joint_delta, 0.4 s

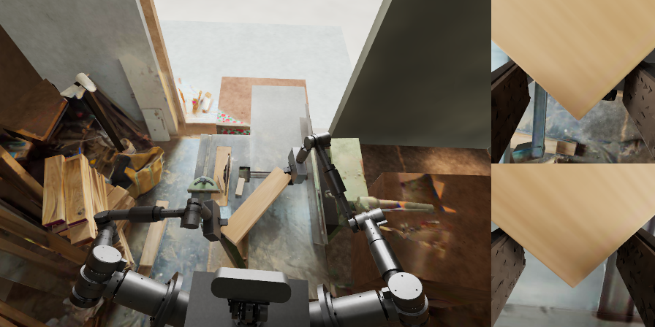R joints 156 -89 -94 -49 35 105 -73, 592 -175 83, -2 11 -99, 99 15 0, 49. L joints 48 78 -39 -118 -52 87 -7, 303 134 82, 2 -27 -96, -99 -16 2, 51. Camera -92 12 1253, 54 3 -84, 7 -100 1

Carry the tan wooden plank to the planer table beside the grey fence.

R520503487534502492452494 L488540522505539510432493
